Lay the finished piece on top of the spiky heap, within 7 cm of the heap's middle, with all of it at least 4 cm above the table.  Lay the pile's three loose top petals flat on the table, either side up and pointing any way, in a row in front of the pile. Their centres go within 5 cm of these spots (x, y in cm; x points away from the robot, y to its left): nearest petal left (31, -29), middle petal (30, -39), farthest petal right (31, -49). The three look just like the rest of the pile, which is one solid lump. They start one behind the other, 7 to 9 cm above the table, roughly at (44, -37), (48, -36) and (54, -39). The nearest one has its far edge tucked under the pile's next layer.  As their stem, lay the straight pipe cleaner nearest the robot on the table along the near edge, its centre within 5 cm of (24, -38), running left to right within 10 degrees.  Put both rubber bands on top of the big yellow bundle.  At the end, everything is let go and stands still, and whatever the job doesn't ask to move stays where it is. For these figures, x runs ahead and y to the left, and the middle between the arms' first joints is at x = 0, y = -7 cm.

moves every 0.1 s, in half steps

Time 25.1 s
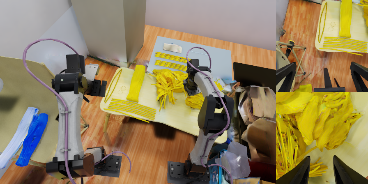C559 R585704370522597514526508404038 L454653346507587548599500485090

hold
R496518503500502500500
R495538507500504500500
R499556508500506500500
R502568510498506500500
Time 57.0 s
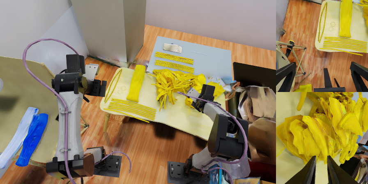C559 R601713360529577557558439554018 L454653346507587548599500485090

R511464517558452432500
R512454524557458438500
R509456521552464445500
R507458519543470455500
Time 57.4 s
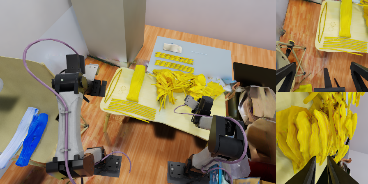C559 R603714360534555576528417547018 L454653346507587548599500485090

R502460514535474464500
R498462512526482476500
R495466509518486485500
R493476505513490492500
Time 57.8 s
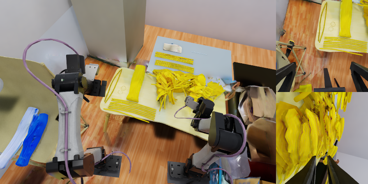C559 R604710362534543584516410540018 L454653346507587548599500485090

R491488497507492495500
R493496495504494497500
R492502491
R495504493
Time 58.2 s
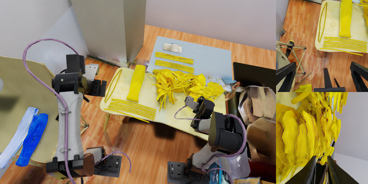C559 R603709363532540586513408538018 L454653346507587548599500485090

R497500494
hold
hold
hold
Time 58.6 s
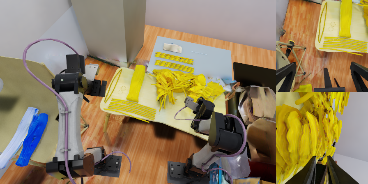C559 R603709362531540586513408538018 L454653346507587548599500485090

R500496500
R500496500
R498494502504508512500
R494492503508516525500
R488488504514528548500
R485486506519540568500
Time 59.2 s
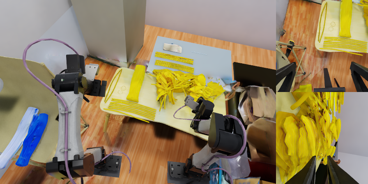C559 R601709362532541586527409533018 L454653346507587548599500485090

R481486507524552589500
R482486511528562601500
R483490509530568611500
R483494507529570615500
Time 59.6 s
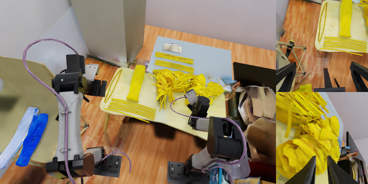C559 R597706364533544583571430509018 L454653346507587548599500485090

R485498506529572617500
R483500507531572617500
R477502508536574614500
R473502510542576611500
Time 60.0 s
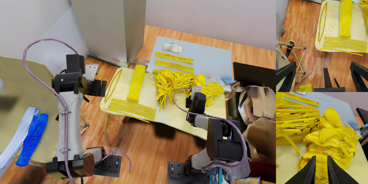C559 R592706366533550580594478475018 L454653346507587548599500485090

R474502514547580606500
R477502520551582605500
R481510521549584602500
R483514521549584602500
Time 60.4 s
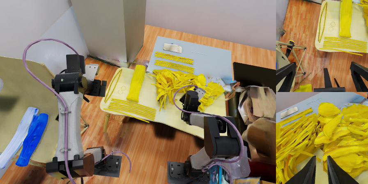C559 R586707369536550579577532445018 L454653346507587548599500485090

R485512521547578592500
R488512516544572584500
R496514511535564569500
R500512510528556560500
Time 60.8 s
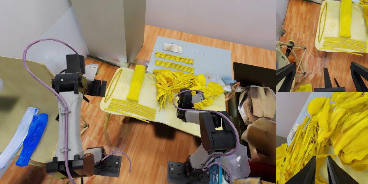C559 R583708372540549577536569437018 L454653346507587548599500485090

R506516515519542542500
R509524517510530525500
R513530518502520512500
R515528518499514504500
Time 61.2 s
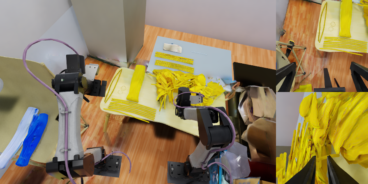C559 R583711374541551575518577438018 L454653346507587548599500485090

R517516518500510500500
R515508518502508498500
R514504512502508498500
R512502510502506498500
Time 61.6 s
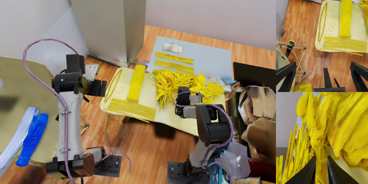C559 R583713376542551575516577439018 L454653346507587548599500485090

R509502507500506498500
R509502507499506496500
R507504507499506496500
R507504507499506496500
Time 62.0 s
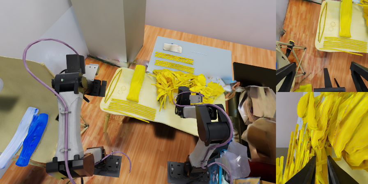C559 R584713376542551575516578439018 L454653346507587548599500485090

R507504503497506496500
R506500501
R504500497
R501504496
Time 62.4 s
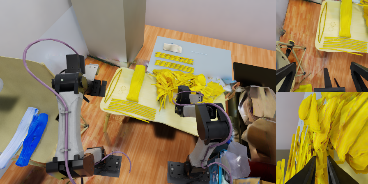C559 R585712377545549575515578439018 L454653346507587548599500485090

R501508494
R501508496
R499506496
R498504498
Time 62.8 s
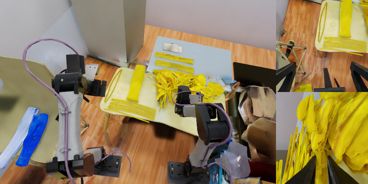C559 R585713377545550573515577438018 L454653346507587548599500485090

hold
hold
hold
R501502506502498500495
R502506510502498500495
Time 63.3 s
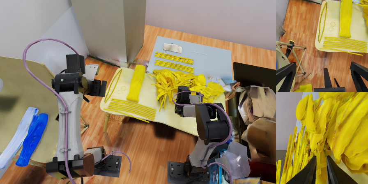C559 R585714377545551573515576437016 L454653346507587548599500485090

R501508516
R500502522
R500494522506498501500
R501490520506498501500
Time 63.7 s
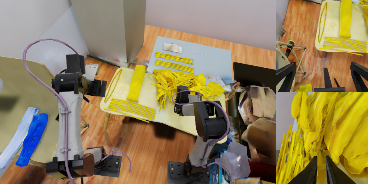C559 R585716378546552572515575436014 L454653346507587548599500485090

R500490514506498501500
R502490512
R500492510
R500492510
R500492510
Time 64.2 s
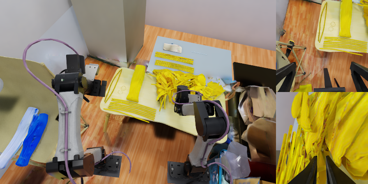C559 R585716379546552572515576436014 L454653346507587548599500485090

R500490510
R499490508
R499492506
R497496505
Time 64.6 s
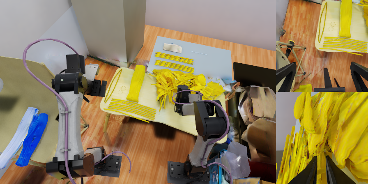C559 R585715379545550573515577438014 L454653346507587548599500485090

R496498503
hold
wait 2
R500498502
R501496506
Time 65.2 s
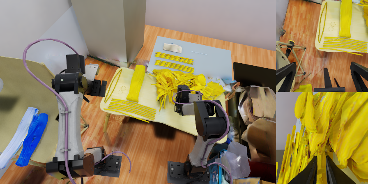C559 R585715380545550574516577438014 L454653346507587548599500485090

R503500508
R506506509
R509514505
R509516505
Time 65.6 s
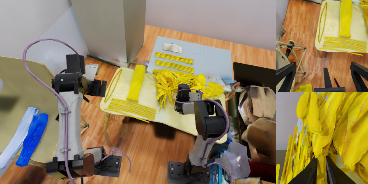C559 R586715382545550574516577439014 L454653346507587548599500485090

R507512505
R505508505
R503506504
R502506502
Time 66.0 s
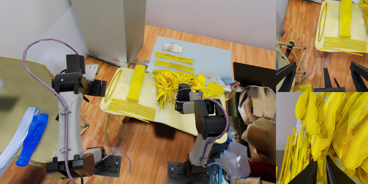C559 R586715382545550574516577438014 L454653346507587548599500485090

R502506502
R502506502
R502506502
R500506502
R502506502
R502506500
R500506500
R500506498
R500506498
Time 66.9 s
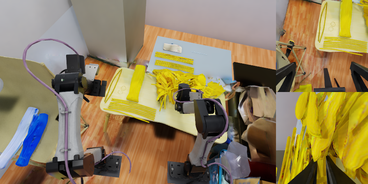C559 R587715383545550574516577439014 L454653346507587548599500485090

R500506498
R500504498
R501506496
R501508496
R503506495
R505506495
R505506493
R503506493
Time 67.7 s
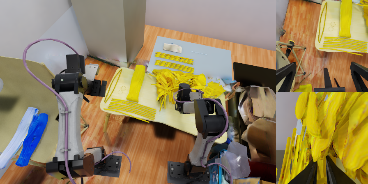C559 R587715383544550575515578439014 L454653346507587548599500485090

R501506494
R501506494
R503506493
R503506493
R503506493
R501506494
R501506494
R501506494
R501506494
R501506494
R501506494
